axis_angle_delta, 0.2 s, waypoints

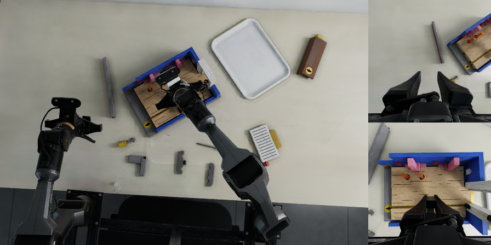R 404 21 77, 32 20 -93, 55 -84 1, 18. L 278 306 158, 40 -1 -92, -1 -100 1, 41. Camera 127 -26 1315, 14 1 -99, 7 -100 0

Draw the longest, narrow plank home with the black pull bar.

right position: 0.1 0.6 -0.3; rotation: 0.66 -0.57 0.49 1.7; gripper: 0.0
left position: 0.0 0.0 0.0; rotation: -0.91 -0.25 0.32 0.1; gripper: 4.1
